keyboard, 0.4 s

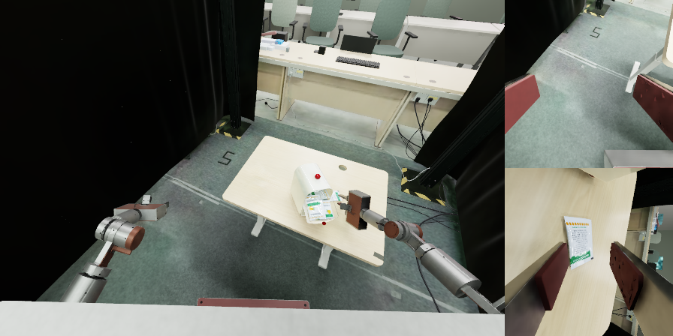R 439 843 570, -20 56 80, 0 -82 57, 36. L -410 754 484, 1 70 72, 100 -1 -1, 84. Base. Camera 908, 0 73 68, 100 0 0

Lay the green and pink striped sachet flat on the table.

R> d15 r43 s51 B 0 0 -0.1
